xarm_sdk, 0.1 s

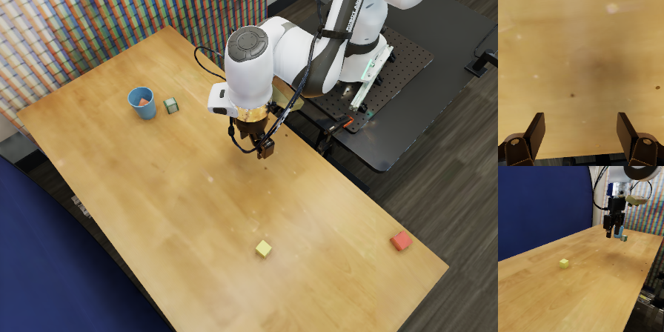R 460 53 141, -3 2 -100, -10 -99 -2, 70. Camera 763 373 892, -30 -34 -89, -74 67 0
arm.set_servo_cartesian([459.8, 52.7, 140.9, -179.1, 2.0, -6.0])
arm.set_gripper_position(679)

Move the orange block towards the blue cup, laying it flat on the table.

arm.set_servo_cartesian([425.0, 132.8, 124.8, -180.1, 0.0, -8.5])
arm.set_gripper_position(680)
